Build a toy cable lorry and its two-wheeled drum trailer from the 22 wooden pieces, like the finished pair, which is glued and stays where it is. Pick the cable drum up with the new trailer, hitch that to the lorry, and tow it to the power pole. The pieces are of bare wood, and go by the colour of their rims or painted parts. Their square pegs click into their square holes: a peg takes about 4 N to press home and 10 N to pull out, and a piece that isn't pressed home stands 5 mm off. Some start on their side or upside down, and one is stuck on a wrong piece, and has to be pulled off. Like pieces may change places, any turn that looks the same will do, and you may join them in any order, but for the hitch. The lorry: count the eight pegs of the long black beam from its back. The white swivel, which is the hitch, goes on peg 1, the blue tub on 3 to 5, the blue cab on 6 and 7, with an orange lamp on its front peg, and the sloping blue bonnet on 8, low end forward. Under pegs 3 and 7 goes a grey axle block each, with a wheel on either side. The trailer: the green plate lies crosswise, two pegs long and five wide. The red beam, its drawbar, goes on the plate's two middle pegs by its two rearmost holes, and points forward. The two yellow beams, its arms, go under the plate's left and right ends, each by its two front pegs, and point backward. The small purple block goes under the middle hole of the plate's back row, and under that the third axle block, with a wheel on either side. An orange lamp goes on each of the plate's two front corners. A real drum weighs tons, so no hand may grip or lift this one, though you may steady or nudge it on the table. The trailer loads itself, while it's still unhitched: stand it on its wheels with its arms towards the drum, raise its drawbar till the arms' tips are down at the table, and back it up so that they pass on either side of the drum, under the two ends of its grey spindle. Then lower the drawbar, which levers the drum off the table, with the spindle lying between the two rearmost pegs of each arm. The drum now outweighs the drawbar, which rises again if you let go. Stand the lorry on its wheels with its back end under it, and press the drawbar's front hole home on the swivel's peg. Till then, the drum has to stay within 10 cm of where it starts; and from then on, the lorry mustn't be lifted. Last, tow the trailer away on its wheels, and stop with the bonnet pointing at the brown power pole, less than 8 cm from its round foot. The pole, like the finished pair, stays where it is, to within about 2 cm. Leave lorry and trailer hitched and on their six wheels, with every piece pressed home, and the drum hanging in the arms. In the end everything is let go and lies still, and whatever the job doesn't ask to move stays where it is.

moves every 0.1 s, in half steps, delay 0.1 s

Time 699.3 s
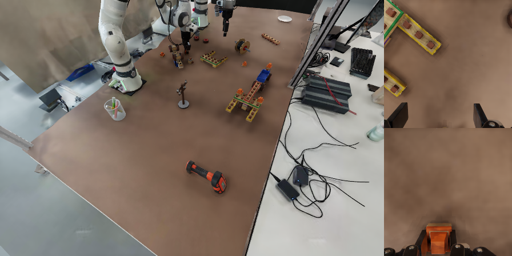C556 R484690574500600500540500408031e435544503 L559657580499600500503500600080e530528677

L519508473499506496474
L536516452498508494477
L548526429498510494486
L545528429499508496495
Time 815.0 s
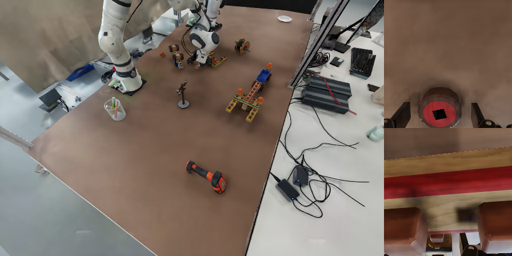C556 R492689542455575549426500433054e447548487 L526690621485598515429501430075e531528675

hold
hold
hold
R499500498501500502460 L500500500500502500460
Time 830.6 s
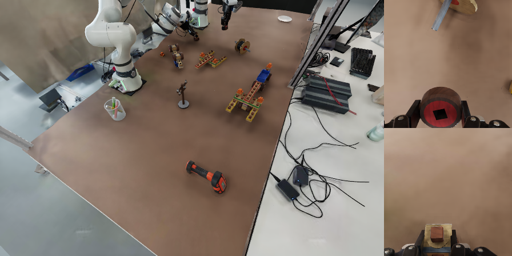C556 R507683633573567511516500401032e397578551 L563657605500600500448501414052e517523693

R492536496
R491542495
R489548493
R488554492498500504490
R488554492
R488554492
R488554492
R488554492
R488554492
R488554492
R488554492
R488554492
R491540495
R495526497498500501490
R497514497
R502500499500500500490
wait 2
R500502500500500500516
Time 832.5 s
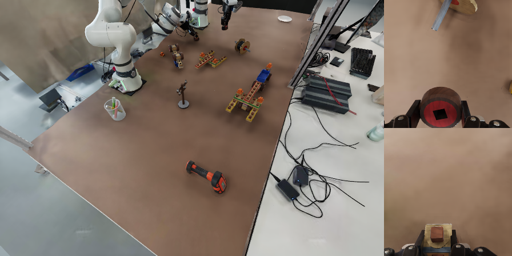C556 R507683633573567511515501401032e397578551 L563657605500600500448501414052e517523693

R500502500500500500516
R500502500500498500516
R500500500500498500508
R500494503
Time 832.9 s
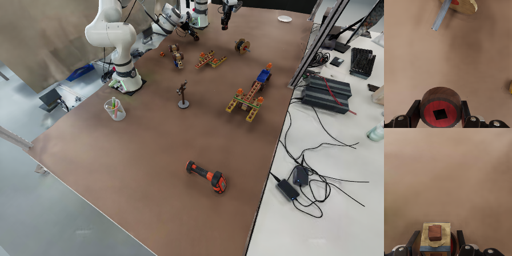C556 R507684632573567511515500401048e397579551 L563657605500600500448501414052e517523693

R500490503
R501490502
R500492500
R498494501
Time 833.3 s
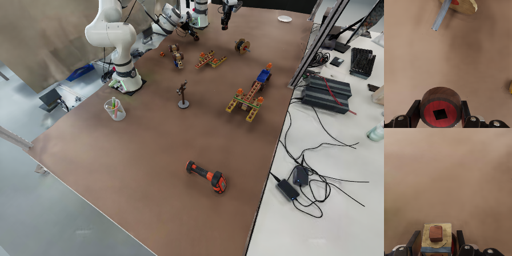C556 R508684632573567512515501401048e397579551 L563657605500600500448501414052e517523693

R497496500
R497498500
R496498498 L490502503501506502490
R496498498 L481504508503512500490
R483486496 L459508516506522501490
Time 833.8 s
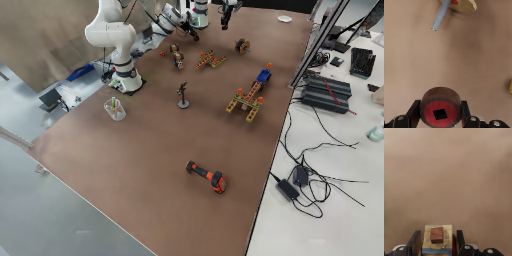C556 R508684633573567512515501401048e397579551 L563657605500600500447500415052e517523693

R471474493 L442510525507530499490
R451460481498500504500 L429512533507536499490
R431450467495502507500 L420510538509540498490
R435456460496502508500 L433508535507534499490
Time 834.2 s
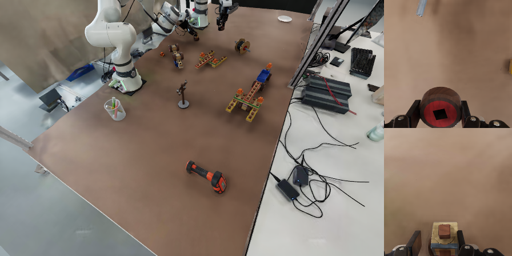C556 R504680634573567513516502401048e395576550 L555659608500600503435502424052e515523694

R430462441493502516500 L440506534507532499490
R429470424490502522500 L446504535507530499490
R424474409487502529500 L444506536508532501490
R436482423489502525500 L456504529508524501490
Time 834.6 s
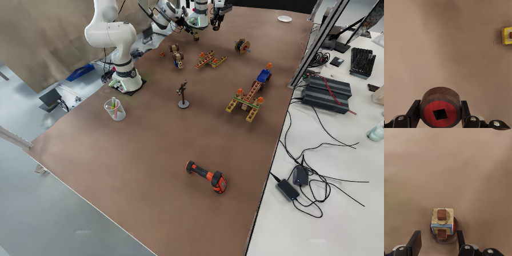C556 R495674629568572513516503401048e391565545 L545660612501600505422504438052e510523698

R427482423489500527500 L453504531508524501490
R422482422490500529500 L450504531510526499490
R415482417490500535500 L441506536511530501490
R431484430492500528500 L453504531508524501490
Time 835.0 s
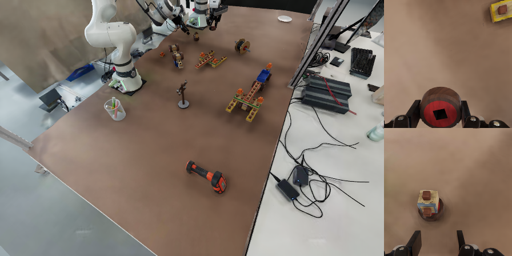C556 R487672622561578511516502401048e392555539 L539661615501600507415505447052e508523700

R433478429492500530500 L453504534508524501490
R429476424492500530500 L453504537510526502490
R421476418491500533500 L445504541511530501490
R437480430492500528500 L456502532508524501490
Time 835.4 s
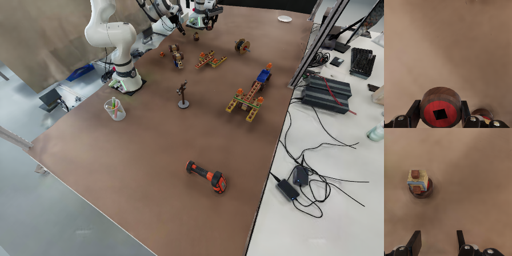C556 R478669615551586509516501401048e394545530 L532663619501600509409505459052e505523703

R433478429492500528500 L454502533508524501490
R430478426492500530500 L453504537510526502490
R422476419491500533500 L448506544511530501490
R438480432493500526500 L457504536510524502490
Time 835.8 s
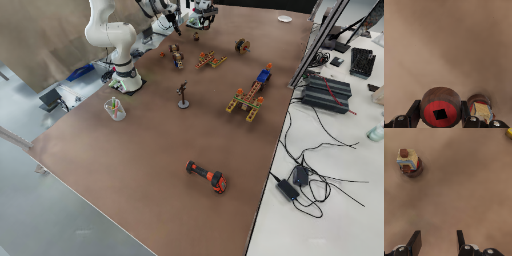C556 R469667607540591507515501401048e397538520 L525664622501599512404505471052e504524706

R435476429493500526500 L455504537510524502490
R430476426492500528500 L455502540510526502490
R422474419492500530500 L449504545511530501490
R439478433494498524500 L460502536508524501490
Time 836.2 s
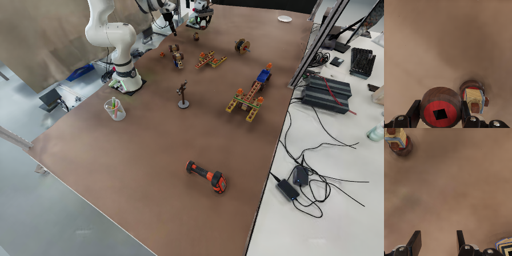C556 R460664599528596505515501401048e398532511 L518665627501599514401504484052e503524709

R438476432495498525500 L458502537508524501490
R437476430493500526500 L461502538510524502490
R437478430493500526500 L461504541510524502490
R451482444494500521500 L470502533508518501490
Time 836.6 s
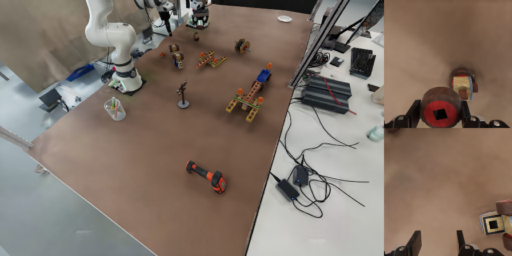C556 R451661592517598504516501401048e398528502 L512666631502599516400503496052e502525712

R458482449495500519500 L475506529508516501490
R463486453496500517500 L479508528508514501490
R466488456494500515500 L479510525508512501490
R469490460496500514500 L481510524508512501490
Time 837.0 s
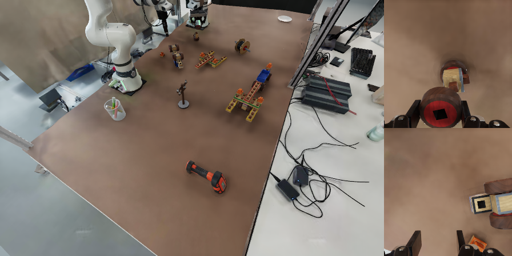C556 R446659587509600503516501401048e398526496 L509667634503598518400502504052e502525714

R473490465495500512500 L481508521507510499490
R481492471496500511500 L486506517506506501490
R484492472496500508500 L487510513506504501490
R485494473496500508500 L492514509
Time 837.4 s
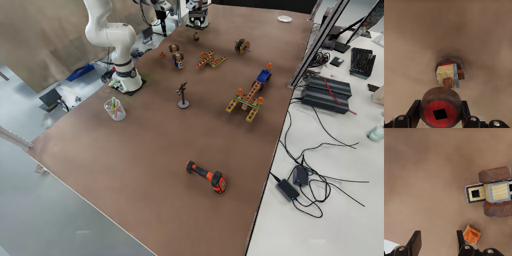C556 R442658584505600502516501401048e398525493 L507668636503598519400501508052e502525714

R481494471495500509500 L494518508
R481492471496500511500 L492524506
R485494476496500508500 L493522504
R490494479498502507500 L493518501
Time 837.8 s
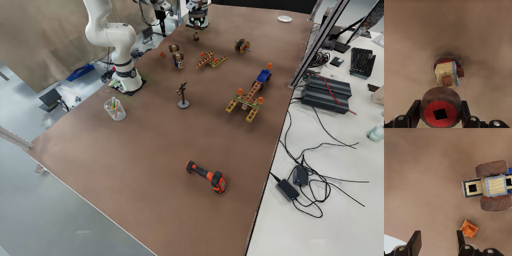C556 R440657582503600501517501401048e398525491 L507669637503598519400501509052e502525714

R495496481497502505500 L494514499
R495498481497502505500 L495512497
R496498483 L495510497
R494498484 L495510497
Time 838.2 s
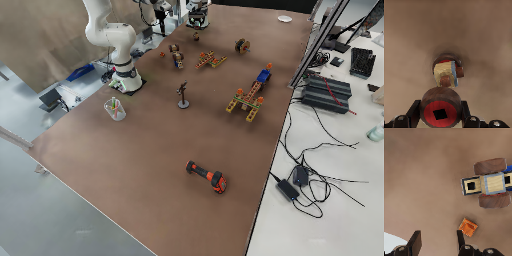C556 R440657582502600501516501401048e398525490 L507670637503598520400501509052e502525713

R497498487 L496510498
R498496491 L497506497
R499498496 L499502496
L498498494
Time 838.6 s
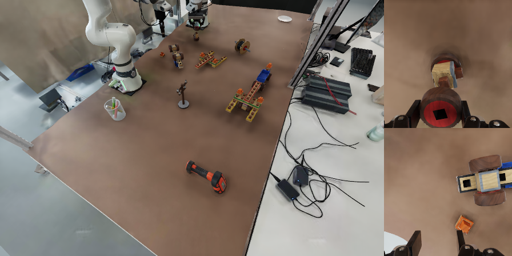C556 R439657580500600500516500401048e398525489 L506671638503598521400501510052e502524711

L498496494
L499496496
hold
hold
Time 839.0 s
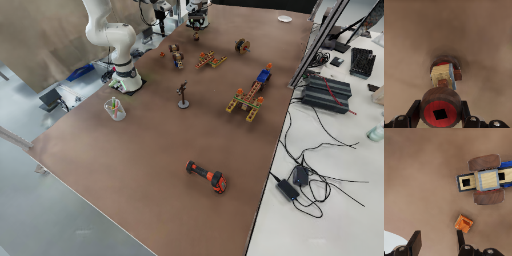C556 R439657580500600500516500401048e398525489 L506671636503598520400501510052e502524710

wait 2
L503500503
L503500503
L503500503
L503500503
L503500503
hold
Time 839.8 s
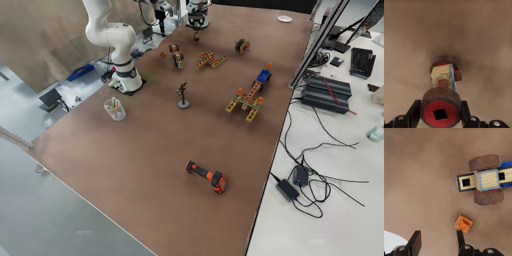C556 R439657580500600500516500401048e398525489 L506671636503598520400501509052e502524710

hold
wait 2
L498500494
L497500487500502500490
L496500483
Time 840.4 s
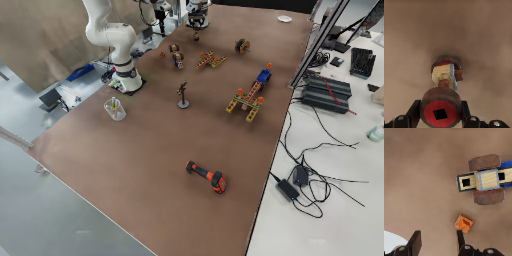C556 R439657580500600500516500401048e398525489 L506671636503598520400502510052e502524710

L494502477
L492506475501502502490
L492506478
L493508482
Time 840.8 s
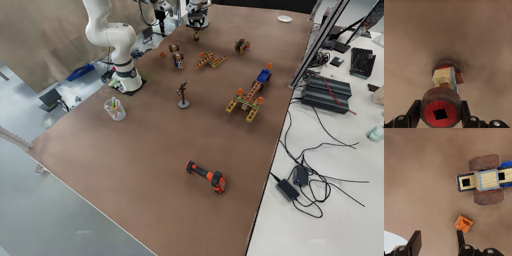C556 R439657580500600500516500401048e398525489 L506671635504598521401502511052e503524708

L493508485
L495506488
L495506488
L495506488
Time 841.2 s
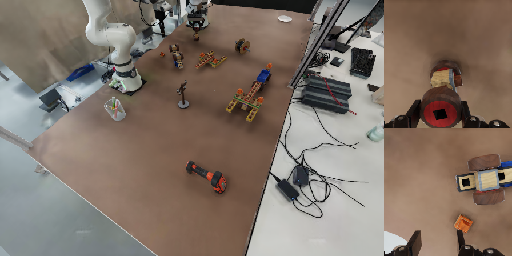C556 R439657580500600500516500401048e398525489 L506672634504597522401502511052e504524705

L497506487
L497506487
L497506487
L497506487
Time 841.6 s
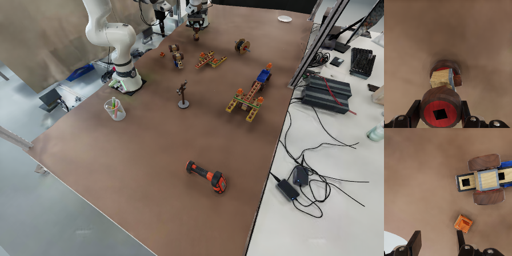C556 R439657580500600500516500401048e398525489 L506672635504597523401502511052e504524705

L498506486
L498506488
L498504491
L499504496
